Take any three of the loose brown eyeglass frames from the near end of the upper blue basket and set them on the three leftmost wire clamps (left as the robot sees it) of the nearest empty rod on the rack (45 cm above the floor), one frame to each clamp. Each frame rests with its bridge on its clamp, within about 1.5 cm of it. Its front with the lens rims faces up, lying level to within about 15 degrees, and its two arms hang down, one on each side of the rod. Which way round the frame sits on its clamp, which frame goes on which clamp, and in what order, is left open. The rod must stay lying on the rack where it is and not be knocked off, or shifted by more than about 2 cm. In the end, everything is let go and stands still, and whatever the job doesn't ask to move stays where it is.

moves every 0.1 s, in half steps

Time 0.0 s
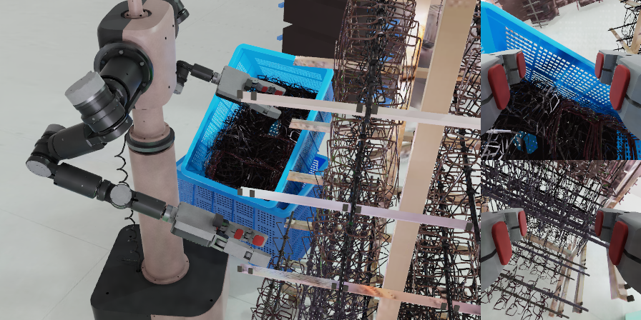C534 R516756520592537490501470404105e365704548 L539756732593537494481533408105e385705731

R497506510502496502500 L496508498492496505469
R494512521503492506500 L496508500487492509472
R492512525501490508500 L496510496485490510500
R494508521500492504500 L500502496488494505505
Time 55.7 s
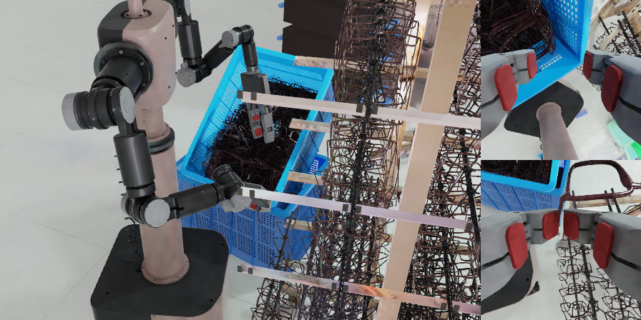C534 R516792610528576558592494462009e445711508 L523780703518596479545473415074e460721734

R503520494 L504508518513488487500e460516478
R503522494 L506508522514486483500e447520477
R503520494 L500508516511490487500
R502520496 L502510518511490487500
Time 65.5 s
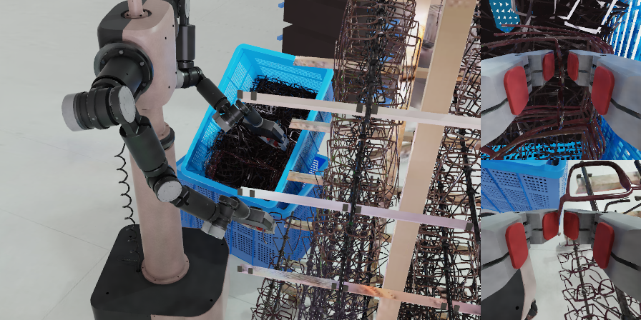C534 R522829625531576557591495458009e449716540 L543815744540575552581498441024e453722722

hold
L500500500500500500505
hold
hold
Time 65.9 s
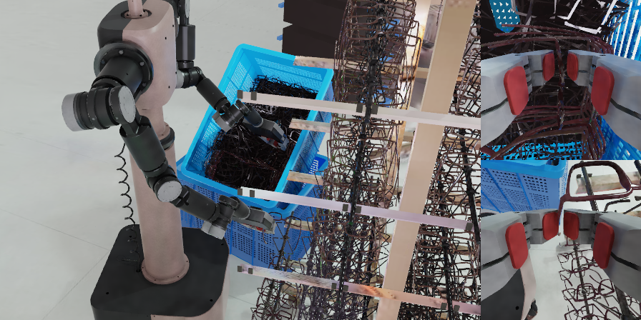C534 R522829625531576557591495458009e449716540 L543815744540575552581498441023e453722722

hold
L500500500500500500505
hold
hold
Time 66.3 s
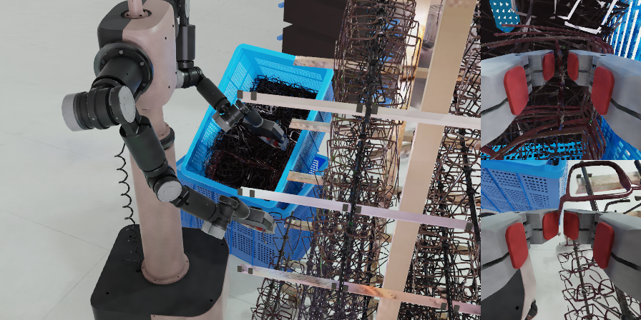C534 R522829625531576557591495458009e449716540 L543815744540575552581498441023e453722722

hold
L500500500500500500505
hold
hold
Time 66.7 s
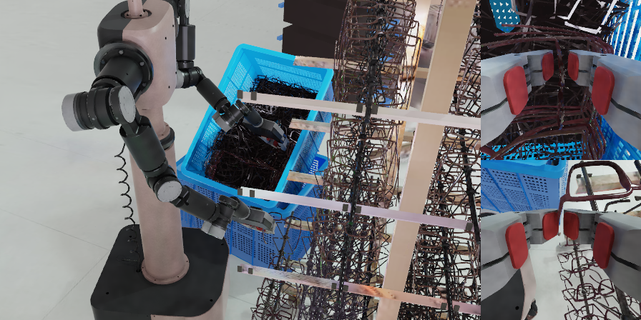C534 R522829625531576557591495458009e449716540 L543815744540575552581498441025e453722722

hold
hold
hold
hold
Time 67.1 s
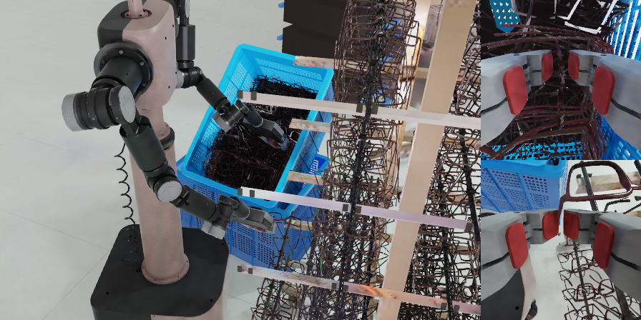C534 R522829625531576557591495458009e449716540 L543815744540575552581498441026e453722722

hold
hold
hold
hold
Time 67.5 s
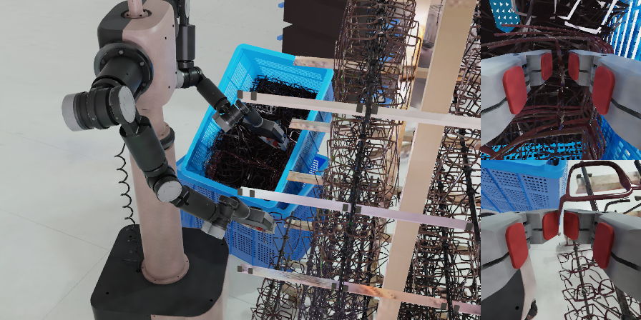C534 R522829625531576557591495458009e449716540 L543815744540575552581498441027e453722722

hold
hold
L500500500500500500505
hold
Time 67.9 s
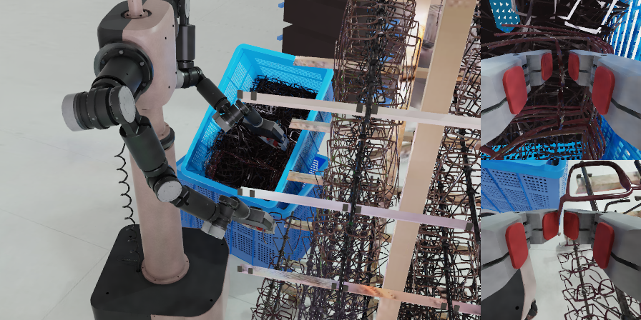C534 R522829625531576557591495458009e449716540 L543815744540575552581498441027e453722722

hold
hold
hold
hold
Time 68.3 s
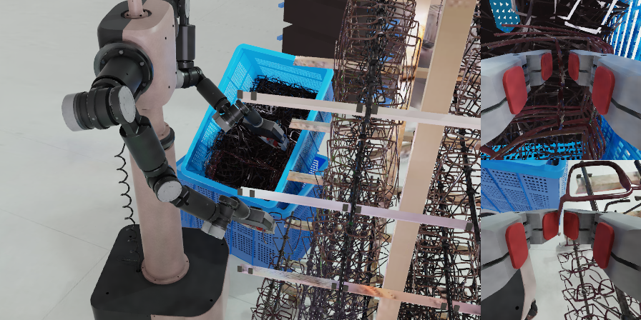C534 R522829625531576557591495458009e449716540 L543815744540575552581498441028e453722722

hold
hold
hold
hold
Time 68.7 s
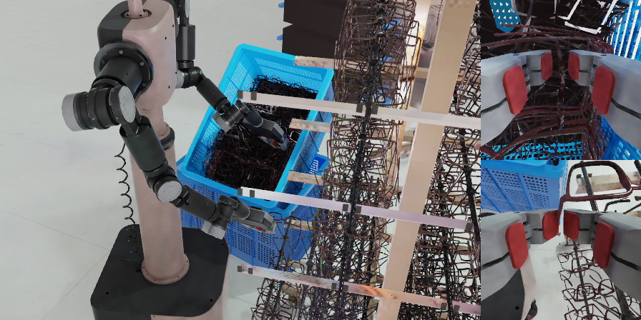C534 R522829625531576557591495458009e449716540 L543815744540575552581498441030e453722722

hold
hold
hold
hold
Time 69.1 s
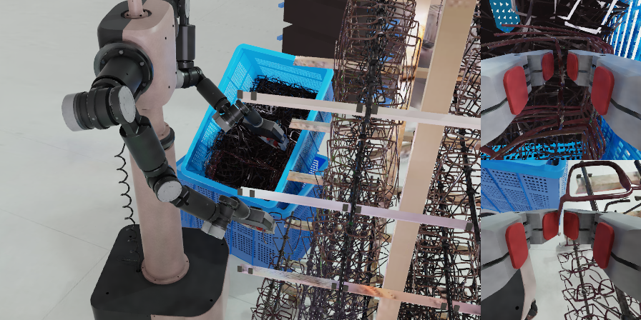C534 R522829625531576557591495458009e449716540 L543815744540575552581498441027e453722722

hold
hold
hold
hold
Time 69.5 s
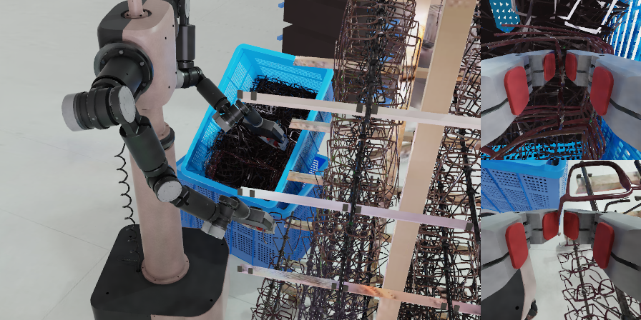C534 R522829625531576557591495458009e449716540 L543815744540575552581498441026e453722722

L500500500500500500505
hold
hold
hold
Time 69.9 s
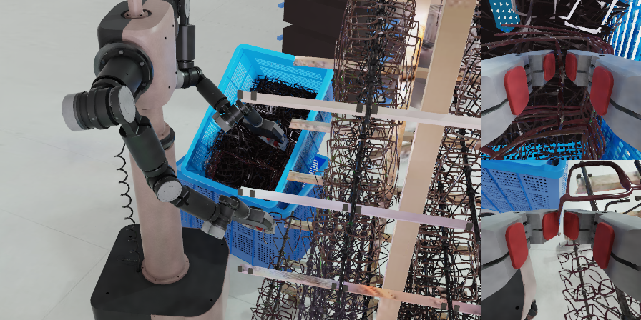C534 R522829625531576557591495458009e449716540 L543815744540575552581498441026e453722722

L498500498500500500505
L500500500
hold
hold
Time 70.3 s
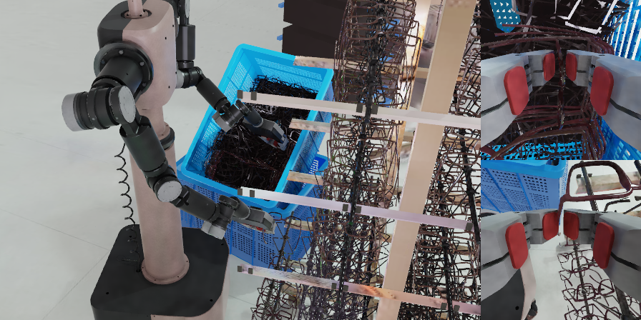C534 R522829625531576557591495458009e449716540 L543815744540575552581498441025e453722722

L500500500500500500505
hold
hold
hold
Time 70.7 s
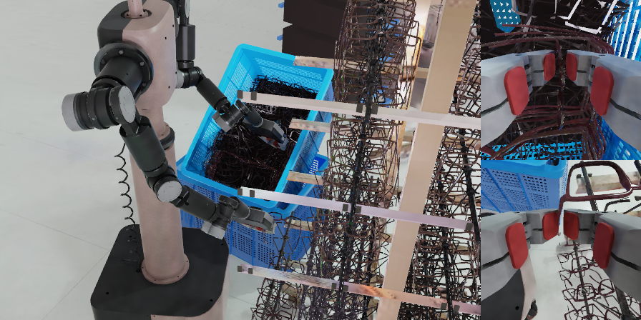C534 R522829625531576557591495458009e449716540 L543815744540575552581498441025e453722722

hold
hold
hold
hold
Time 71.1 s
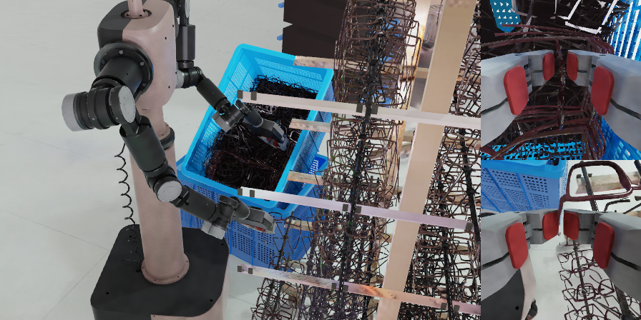C534 R522829625531576557591495458009e449716540 L543815744540575552581498441024e453722722

hold
L500500500500500500505
hold
hold
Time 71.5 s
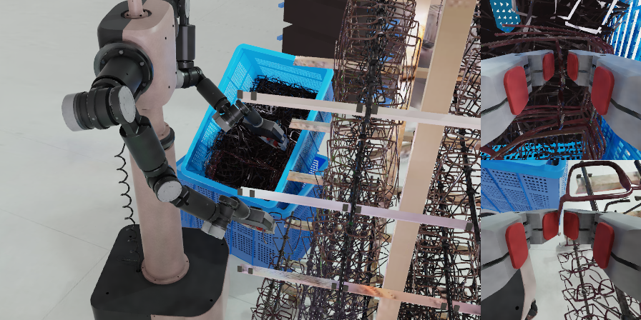C534 R522829625531576557591495458009e449716540 L543815744540575552581498441024e453722722

hold
hold
hold
hold
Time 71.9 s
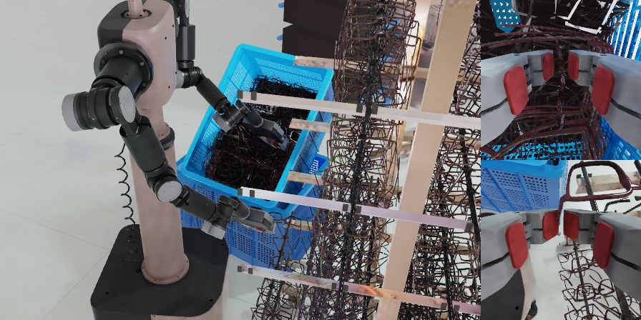C534 R522829625531576557591495458009e449716540 L543815744540575552581498441026e453722722

hold
hold
hold
hold
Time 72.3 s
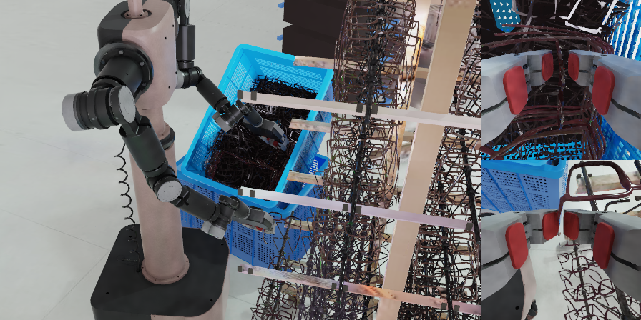C534 R522829625531576557591495458009e449716540 L543815744540575552581498441026e453722722

hold
hold
L500500498500500500505
hold
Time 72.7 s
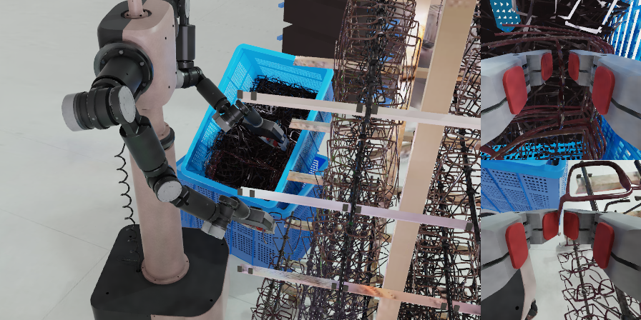C534 R522829625531576557591495458009e449716540 L543815744540575552581498441027e453722722

hold
hold
hold
hold
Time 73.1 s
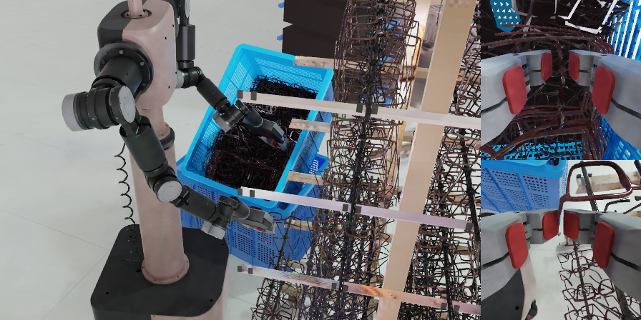C534 R522829625531576557591495458009e449716540 L543815744540575552581498441028e453722722

hold
hold
hold
hold
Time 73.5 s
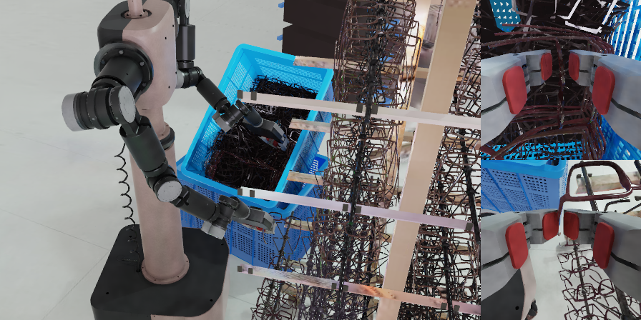C534 R522829625531576557591495458009e449716540 L543815744540575552581498441030e453722722

hold
hold
hold
hold
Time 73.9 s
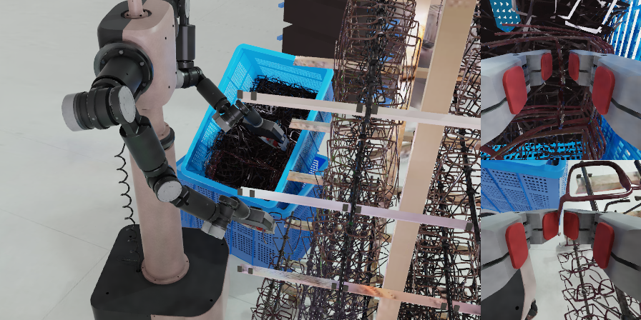C534 R522829625531576557591495458009e449716540 L543815744540575552581498441030e453722722

hold
hold
hold
L498500500500500500505
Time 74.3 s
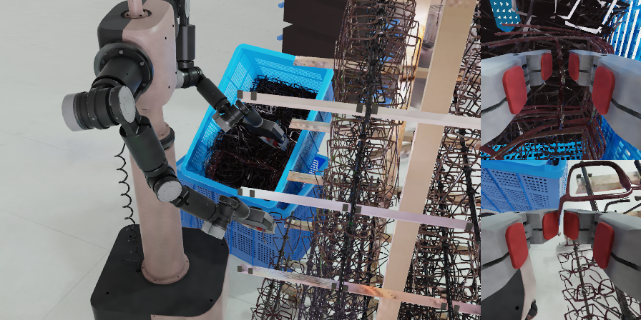C534 R522829625531576557591495458009e449716540 L543815744540575552581498441030e453722722

hold
hold
hold
L500500500500500500505
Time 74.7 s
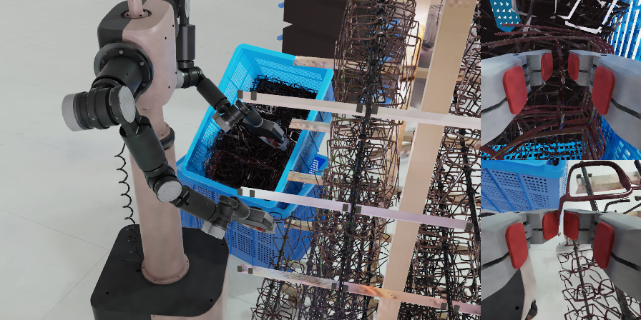C534 R522829625531576557591495458009e449716540 L543815744540575552581498441029e453722722

hold
hold
hold
hold
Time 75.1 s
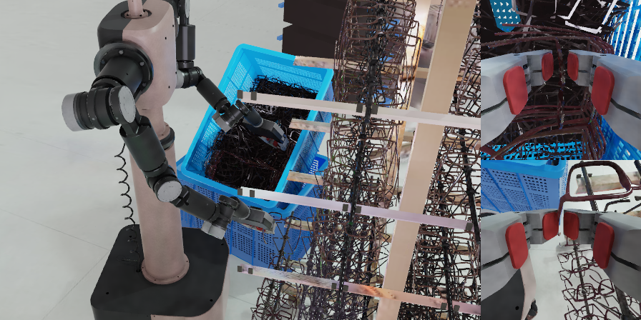C534 R522829625531576557591495458009e449716540 L543815744540575552581498441028e453722722

hold
hold
hold
hold
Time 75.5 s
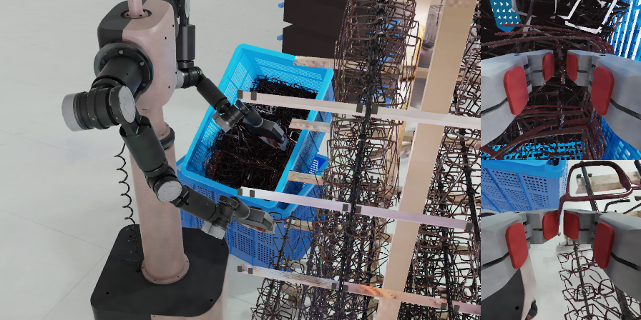C534 R522829625531576557591495458009e449716540 L543815744540575552581498441024e453722722

hold
R500500500502502500519 L500500502500500500482
R502500500502502500519 L500500502500500500483
hold
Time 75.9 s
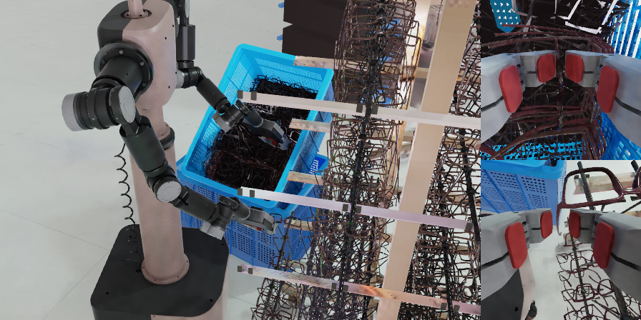C534 R523829624531576557590495457026e449716540 L543815744540575552581498441010e453722722

hold
hold
hold
hold
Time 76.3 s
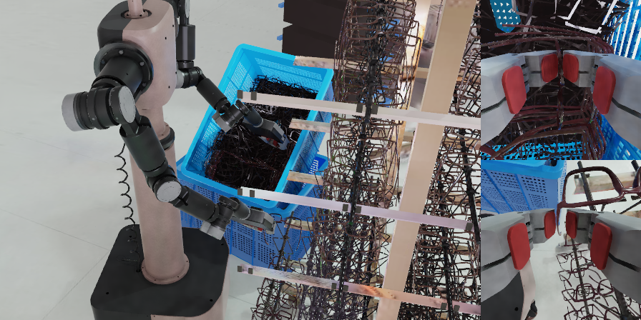C534 R522829624531576557590495457022e449716540 L543815744540575552581498441010e453722722

hold
hold
hold
hold
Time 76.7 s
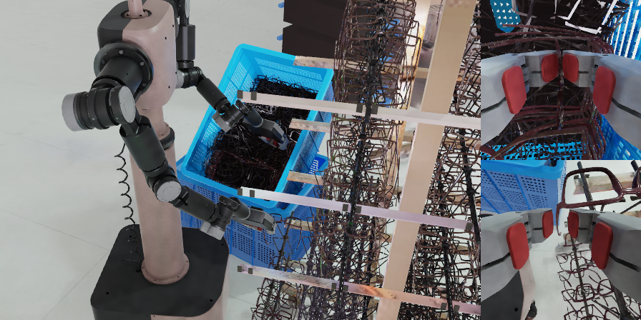C534 R523829624531576557590495457027e449716540 L543815744540575552581498441010e453722722

hold
hold
hold
hold
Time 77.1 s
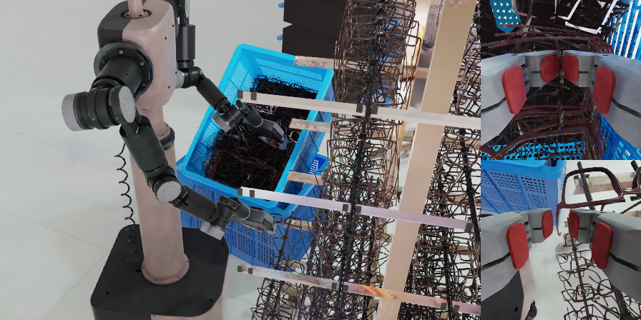C534 R523829624532576557590495457028e449716540 L543815744540575552581498441010e453722722

hold
hold
hold
hold
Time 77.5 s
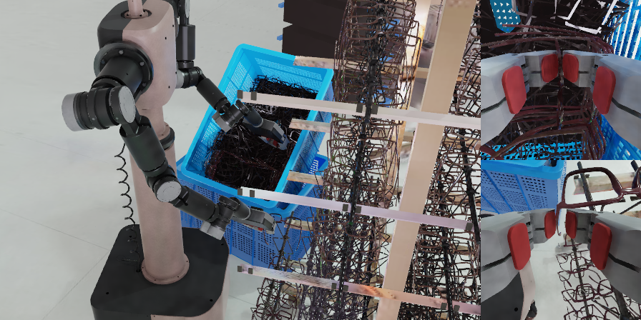C534 R523829624532576557590495457025e449716540 L543815744540575552581498441010e453722722

R500500500500500500505
hold
hold
hold
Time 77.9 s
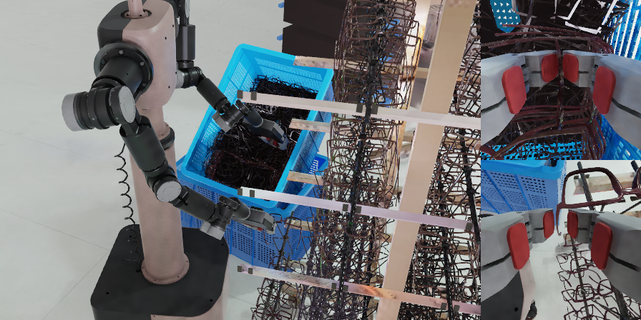C534 R523829624532576557590495457025e449716540 L543815744540575552581498441010e453722722

hold
hold
hold
hold
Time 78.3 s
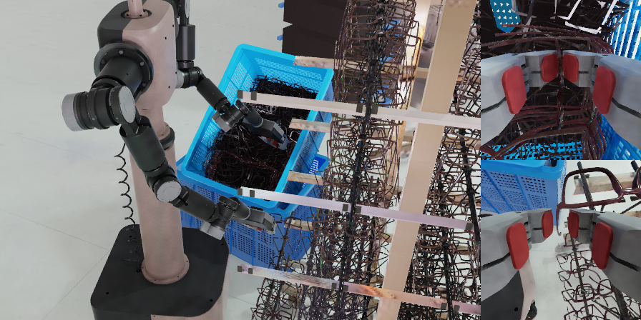C534 R523829624532576557590495457028e449716540 L543815744540575552581498441010e453722722

hold
hold
hold
R498500500500500500505
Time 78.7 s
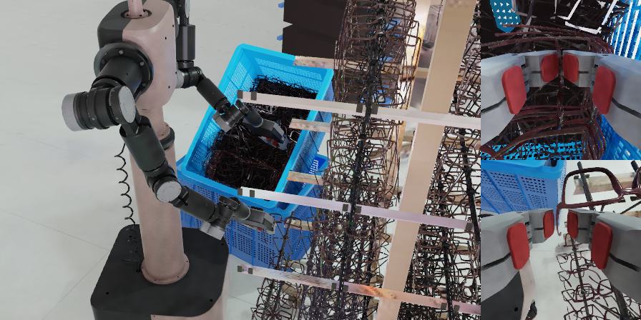C534 R523829625532576557590495457026e449716540 L543815744540575552581498441010e453722722

hold
hold
hold
hold
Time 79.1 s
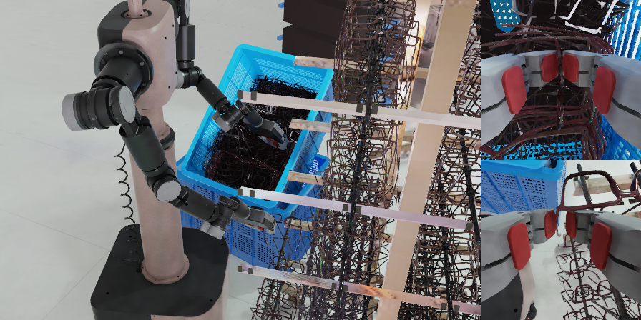C534 R523829625532576557590495457023e449716540 L543815744540575552581498441010e453722722

hold
hold
hold
hold
